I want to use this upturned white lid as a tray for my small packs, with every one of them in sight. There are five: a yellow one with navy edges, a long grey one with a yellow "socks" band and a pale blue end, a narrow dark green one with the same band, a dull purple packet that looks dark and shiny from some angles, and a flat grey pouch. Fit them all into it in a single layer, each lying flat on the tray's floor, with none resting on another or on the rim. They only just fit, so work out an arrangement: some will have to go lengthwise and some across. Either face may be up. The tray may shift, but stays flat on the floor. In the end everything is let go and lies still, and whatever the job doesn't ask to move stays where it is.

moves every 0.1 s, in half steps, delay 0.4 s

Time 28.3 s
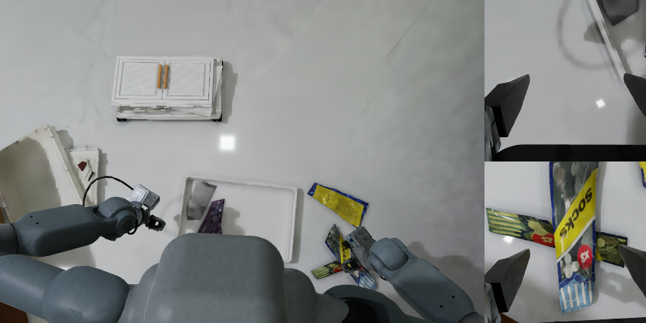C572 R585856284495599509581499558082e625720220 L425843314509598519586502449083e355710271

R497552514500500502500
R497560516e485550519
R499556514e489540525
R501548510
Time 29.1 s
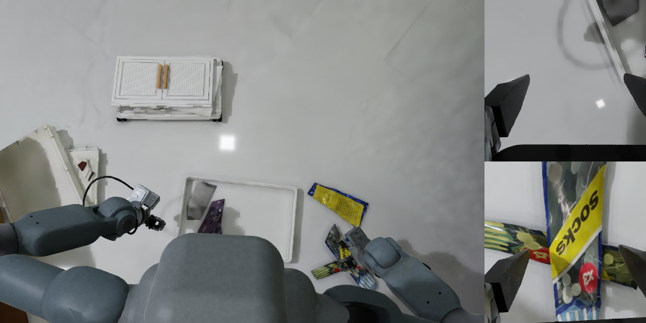C572 R585871286494599508581500559082e621731222 L425843314509598519586502449083e355710271

R496504504500500502461e507494524
R502500506500498500461
R502498506500500500472
R500500504500500500486
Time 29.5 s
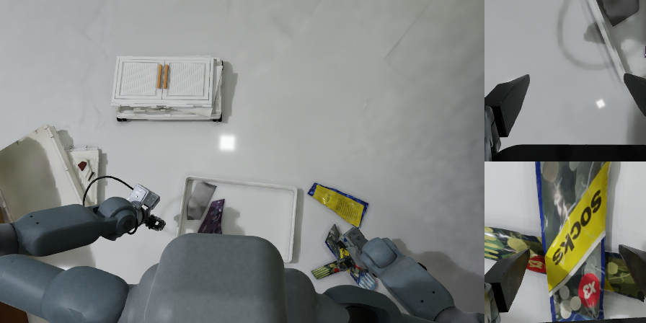C572 R584874286493599508581501558082e620735223 L425843314509598519586502449083e355710271

R500500504500500500486
R500500504500500500486
hold
hold
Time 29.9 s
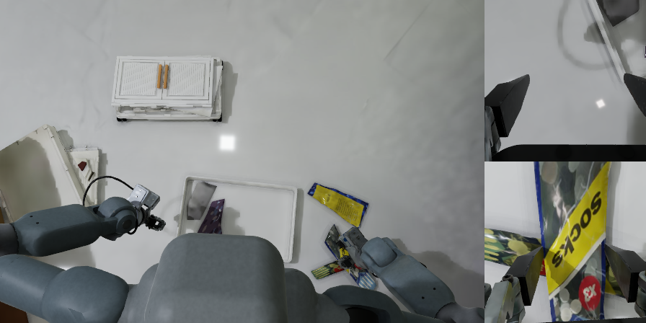C572 R584874286493599508581501559058e621734225 L425843314509598519586502449083e355710271

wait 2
R496476500
R496454502
R484420509502504500490
R473398512502510500490
R432414530502522502490e527444557
R398442546502532502490
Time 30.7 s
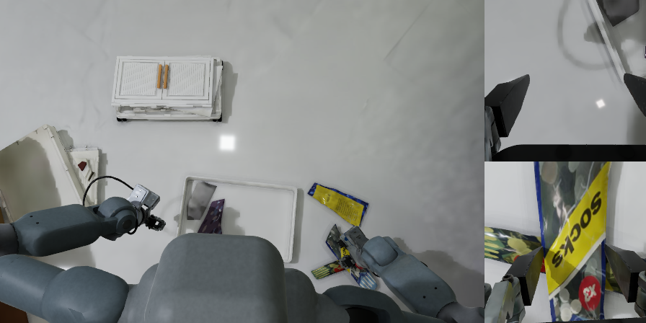C572 R585872286494600507581501558058e622732226 L425843314509598519586502449083e355710271

R377472557502534502490
R371492561502534502490
R369502562502536502490
R373502559502538502490
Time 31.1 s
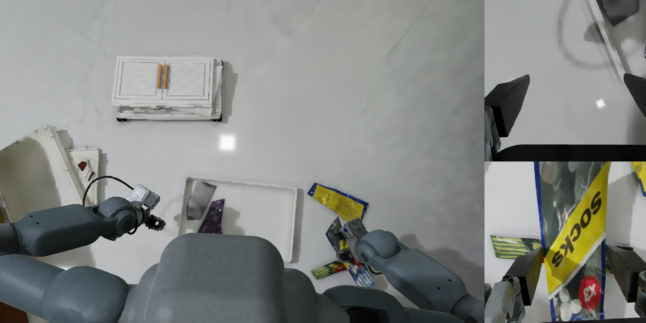C572 R576856291496600508591500541058e625725232 L425843314509598519586502449083e355710271

R379504563502538502490e429602558
R385508563502540500490e424590570
R389510564502538498490
R385514557500538500490
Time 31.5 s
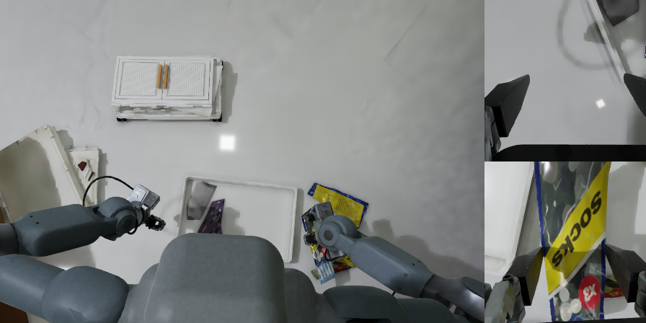C572 R551856302499600509599500515057e616743244 L425843314509598519586502449083e355710271

R401516550500534502490
R416516545500530500490e419546549
R446514531498522498490e444524543
R461510522500514500490
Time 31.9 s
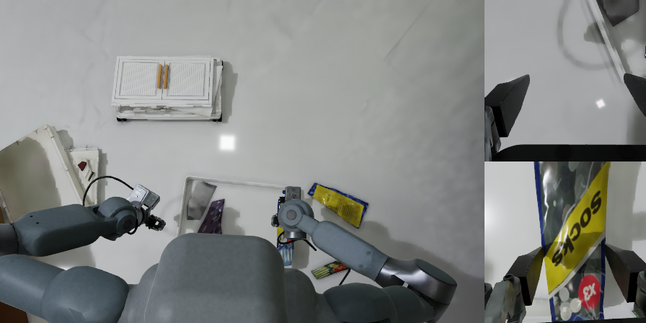C572 R527858314502599510599499486056e599761255 L425843314509598519586502449083e355710271

R489506511500508500490
R498502502
hold
hold
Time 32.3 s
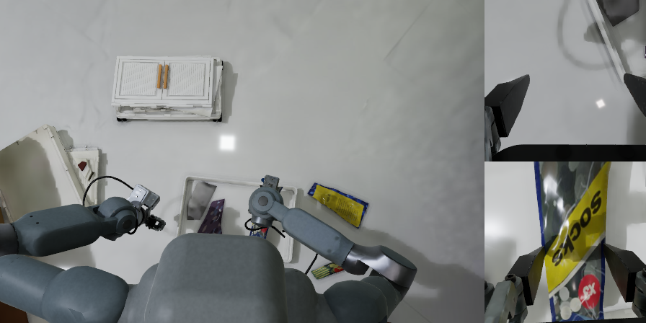C572 R514860321503599510595500470055e586770262 L425843314509598519586502449083e355710271

hold
R506510502
R510520503
R508530502
R506536500
R500538496e495500510
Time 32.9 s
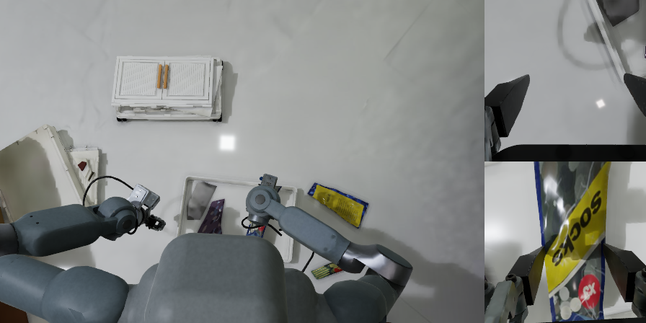C572 R513861322503600509595500469055e584771262 L425843314509598519586502449083e355710271

R498536492e495500510
R500520498
R500516500
R496518502
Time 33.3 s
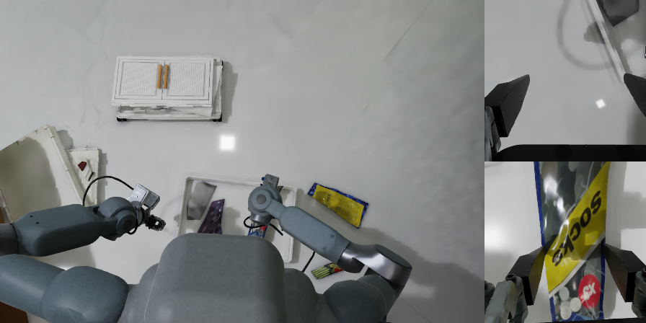C572 R514866323503599510595500469055e584771263 L425843314509598519586502449083e355710271

R496518498
R498512498
R498512498
R498514496
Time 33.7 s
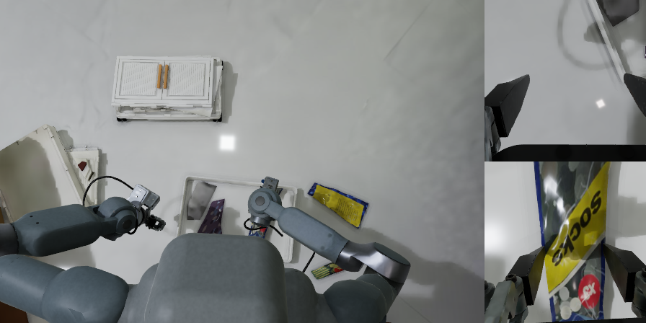C572 R515872322503600509595500469055e583771264 L425843314509598519586502449083e355710271

R498514496
R498512496e497498510
R496510496e499498510
R498504500500500498515
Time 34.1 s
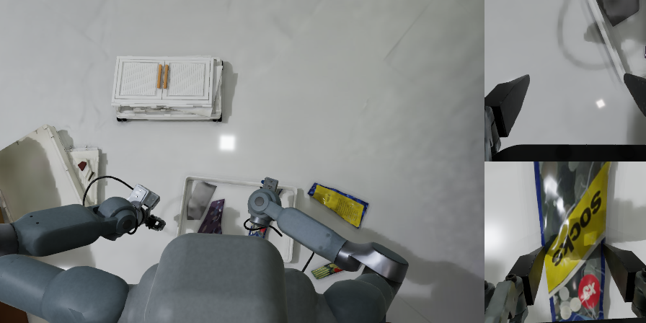C572 R515874323503599510595500469055e582771264 L425843314509598519586502449083e355710271

R500502500500500498515
R498502498500500500511
hold
hold
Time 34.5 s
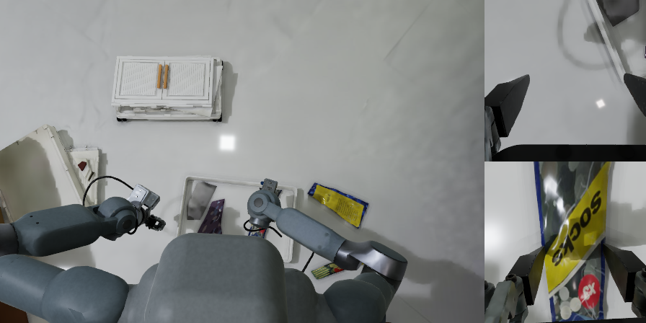C572 R515876322504600509595499469057e582771265 L425843314509598519586502449083e355710271

hold
hold
hold
hold
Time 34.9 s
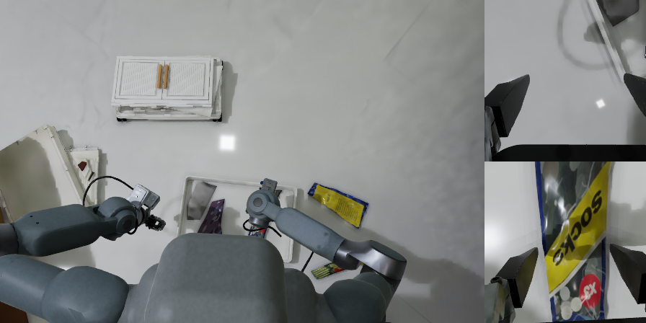C572 R514876322504599509595499469068e583771265 L425843314509598519586502449083e355710271

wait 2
R502482500
R504462500
R508424506500488502531
R513396509502476502531
R556408525504454502522
R590434529502436504507
R626468531502434500500
R626484531502434500500e601350556
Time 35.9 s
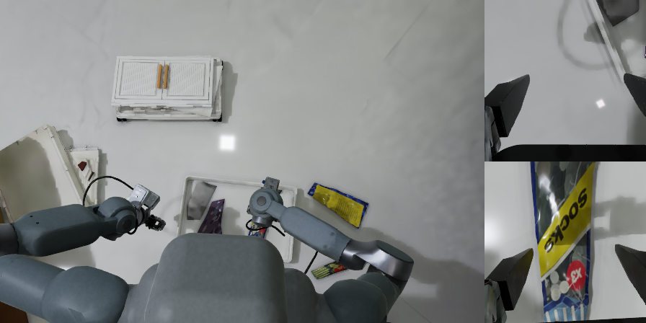C572 R518864321504600508597498476093e590766265 L425843314509598519586502449083e355710271

R630494525500434500500e586312595
R652496531502428496500e559316587
R668502530502428492500e539362544
R666506529500430492500e525404519
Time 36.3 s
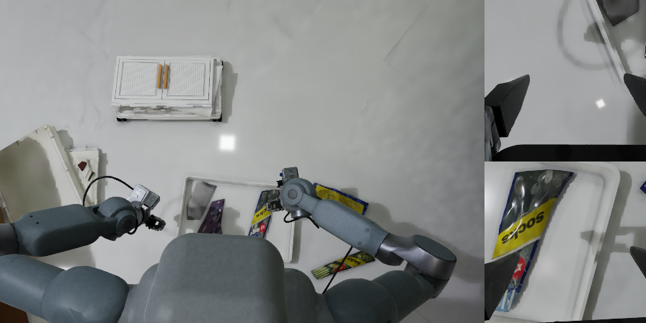C572 R537857326496600509597502522099e607746269 L425843314509598519586502449083e355710271

R642512524500442494500
R620514523500454496500
R581510515500468498500
R559506515500478498500
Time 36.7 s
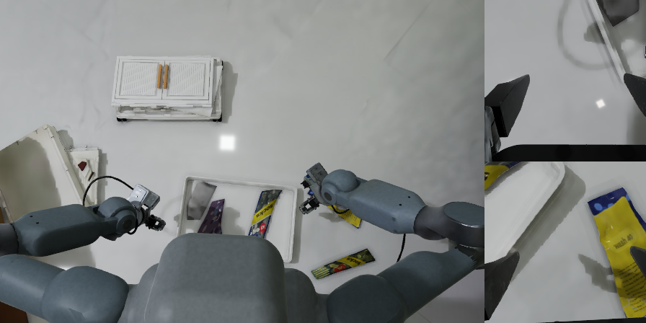C572 R560857331492599508577501564099e616722280 L425843314509598519586502449083e355710271

R525502509500490500500
R510500507
R500498506
R500498504
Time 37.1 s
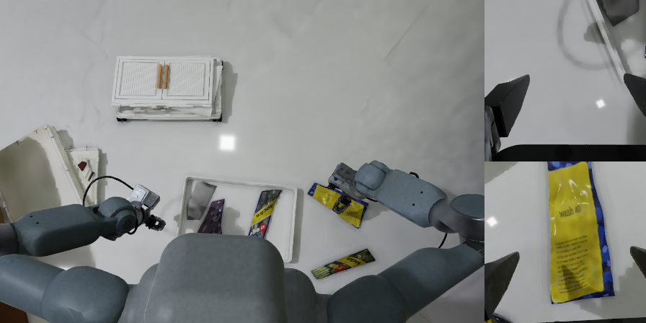C572 R581860334491599505552500586099e618714282 L425843314509598519586502449083e355710271

R498498504
R498498504
hold
hold
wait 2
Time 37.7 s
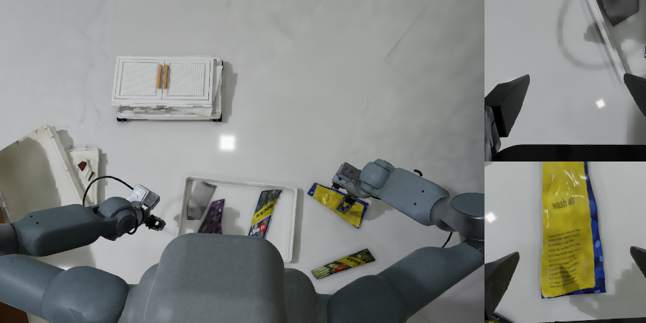C572 R583860334491600505551500586099e618714282 L425843314509598519586502449083e355710271

R498518500
R496536500
R496556494
R500566494500498498500
R500560496
R502552496
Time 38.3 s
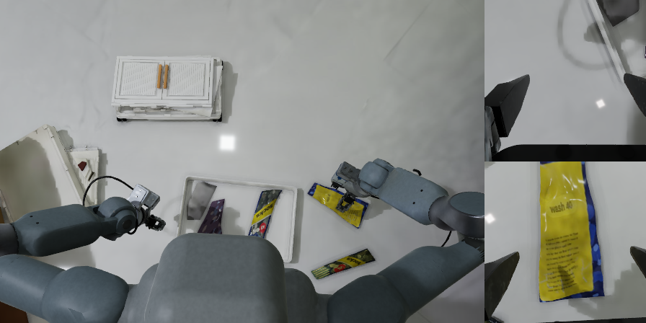C572 R582863335491599506551500586099e616716284 L425843314509598519586502449083e355710271

R504538498
R504528498
R504516498
R502512498
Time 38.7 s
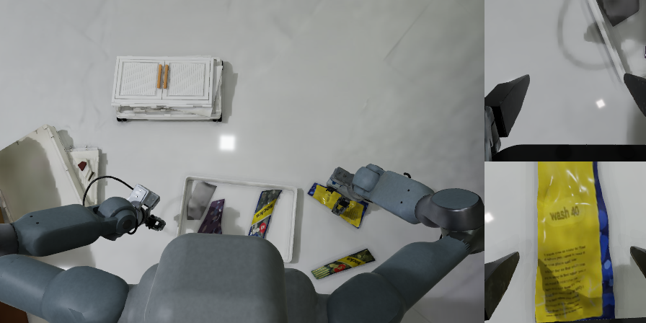C572 R581874335491599506550499587099e612723287 L425843314509598519586502449083e355710271

R502506498500502500462
R502504498500502500462
R502502498500500500471
R502502496498500500486
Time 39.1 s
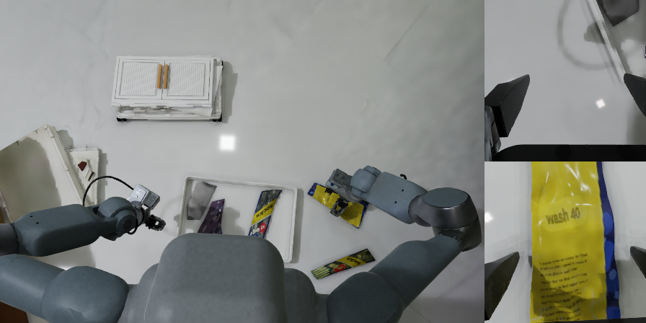C572 R581878335492599506550499586099e610726289 L425843314509598519586502449083e355710271

R502502496498500500487
R502502496500500500487
R502502496
R502502496
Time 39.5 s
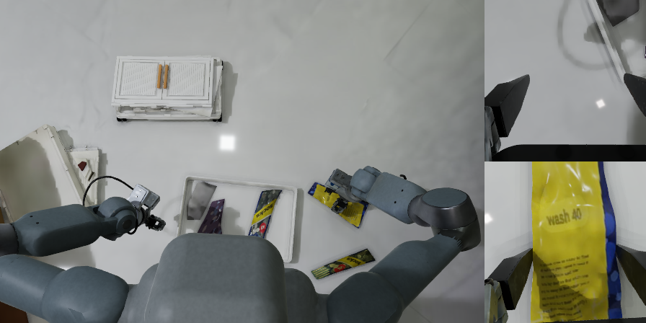C572 R581878336492599506551499586075e609726289 L425843314509598519586502449083e355710271

R500502496
R500502496
R500502496
R500502496
R500502496
R500502496
R500502496
R498476496
R496452496
R482412503500488500490
R466386508502476502490
R426404504502454504490
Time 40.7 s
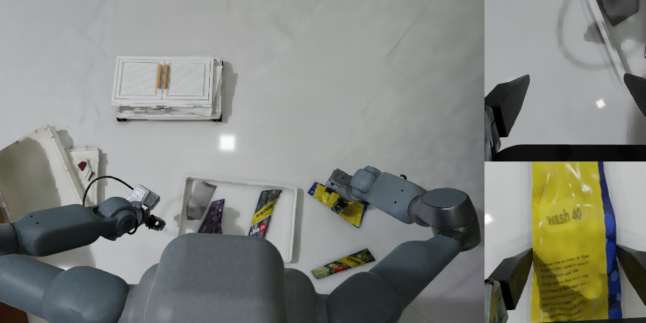C572 R582878334492600505551499586075e611724288 L425843314509598519586502449083e355710271

R393432494500434504490
R367466486498428504490
R367486486500428502490
R367498482500428502490e442510565
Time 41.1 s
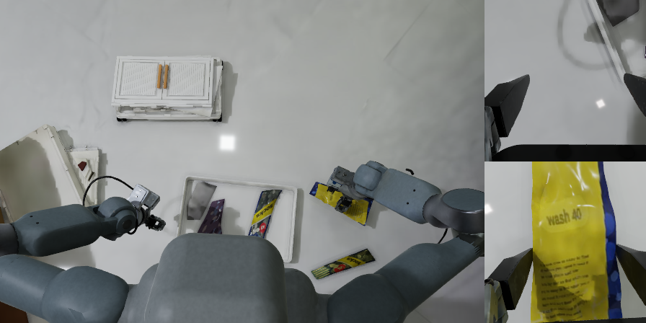C572 R578860334493600504535499594075e614715288 L425843314509598519586502449083e355710271

R371498481498428502490e436512564
R369498481498430502490
R369498481500428502490
R373498481500428502490
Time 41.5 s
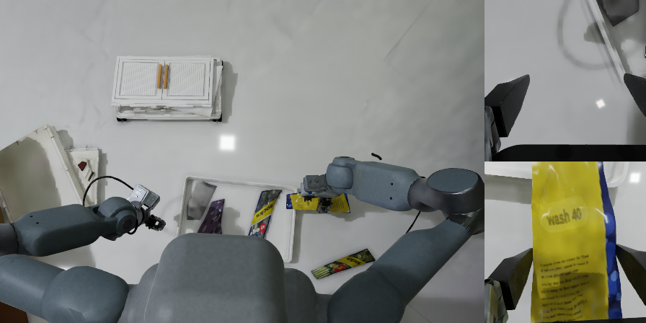C572 R553857330491600499483499599075e605711299 L425843314509598519586502449083e355710271

R377500483500428500490
R379506487500430500490
R383510493502430500490e392528538
R400512496502440498490e411536521
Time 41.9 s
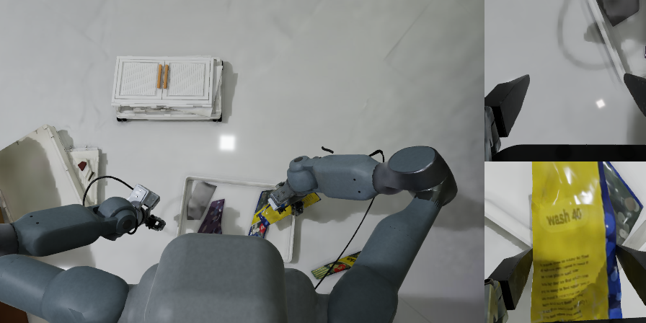C572 R530858326492599494441500581075e591714311 L425843314509598519586502449083e355710271

R407512491500450500490
R432508500500464502490
R456506504502476500490e470528498
R484504509502488498490e496524494
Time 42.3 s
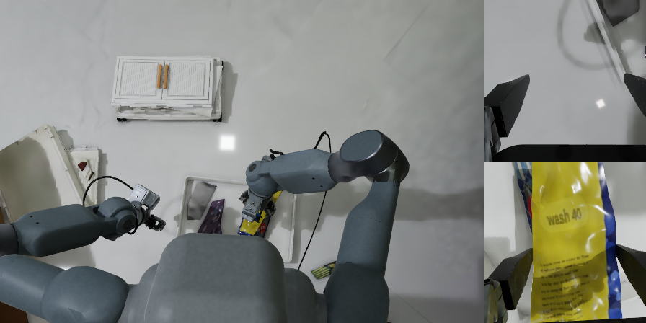C572 R503860321497599490407500536075e568717321 L425843314509598519586502449083e355710271

R488500501
R498498508
R500496508
R498496508
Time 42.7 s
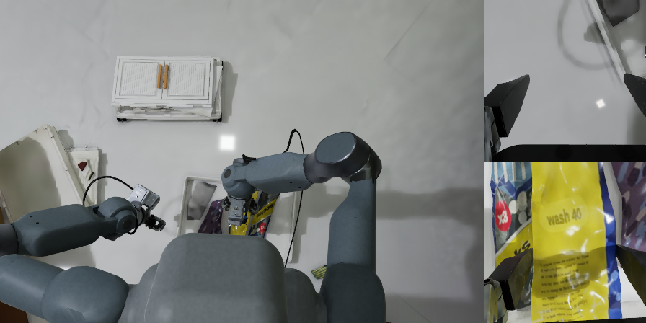C572 R493862320498599490401500517075e558722322 L425843314509598519586502449083e355710271

R498496508
R500498506
R500498504
R500498504
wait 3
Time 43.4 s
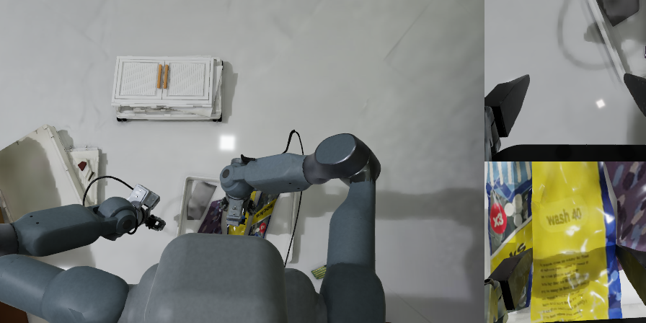C572 R493861321498599490401500517075e558723322 L425843314509598519586502449083e355710271

hold
R496510496
R494522492
R493532490e505544484
R500536492e511552477
R500538492
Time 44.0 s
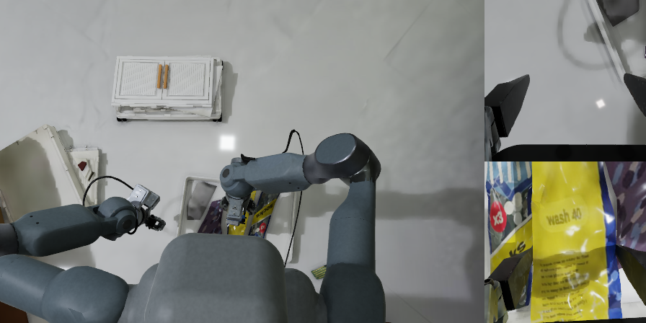C572 R493862322498599490401500517075e558725321 L425843314509598519586502449083e355710271

R498536494
R498524496
R500520494e511534481
R500520496e515538477
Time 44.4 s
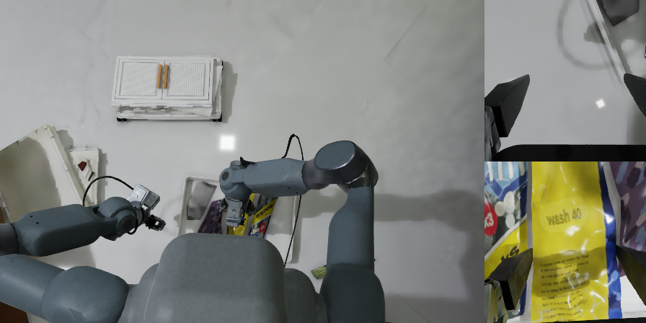C572 R493867321498600490401500517075e559730319 L425843314509598519586502449083e355710271

R497522490
R498514494
R498512496
R496514496e507526484
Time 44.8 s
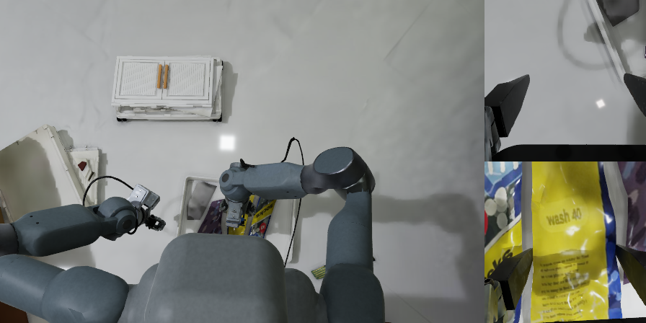C572 R493872321498600490401500517075e559735317 L425843314509598519586502449083e355710271

R498516494e509530479
R498514492
R500510494
R500506496500502500514
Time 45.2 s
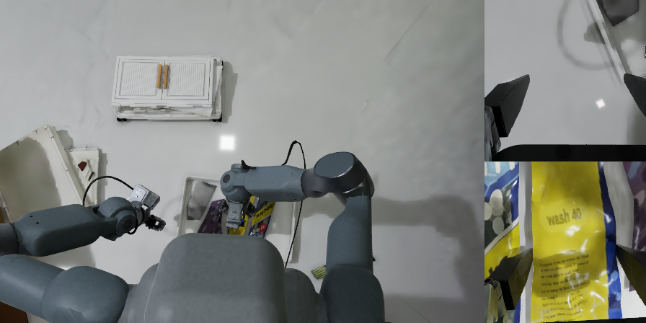C572 R492875321498600491401500516075e559739315 L425843314509598519586502449083e355710271

R496504494500500500512e504510492
R496502496500500500509
R500502494
R502502496
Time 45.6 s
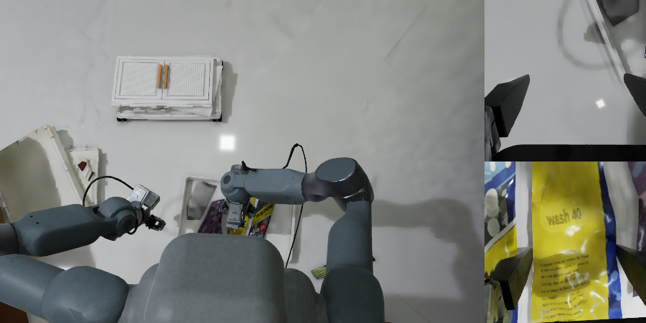C572 R493876321498600490402500518076e560742313 L425843314509598519586502449083e355710271

R502502496
R500502496
R500502496
hold
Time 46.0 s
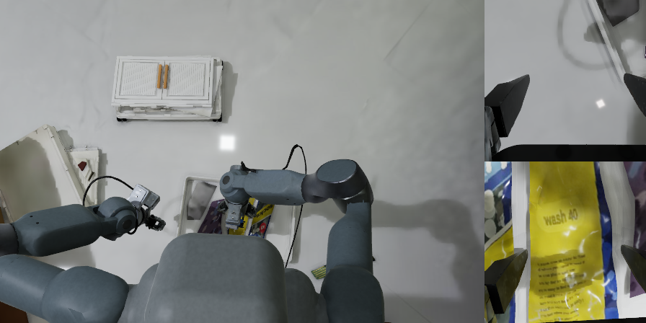C572 R492876321498600491402500517085e560743312 L425843314509598519586502449083e355710271

hold
hold
hold
R502482500
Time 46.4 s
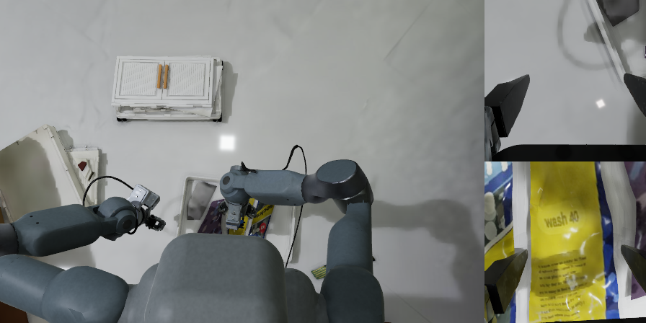C572 R492877320498600490402500518085e561743312 L425843314509598519586502449083e355710271

R504464498
R504428498500502502500
R506402494500506504500e562464500
R539408482500518504479e595468483
R568424464500530504479
R597458450498532502484
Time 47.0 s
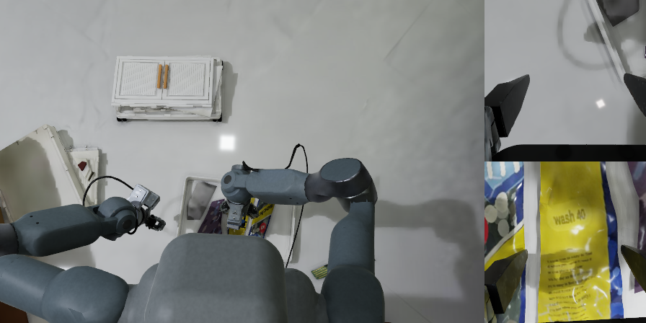C572 R494870320499600490402501519085e567740312 L425843314509598519586502449083e355710271

R603480446498530502495
R609494444498532502500
R609496440498534502500
R609496442500534502500e599478402
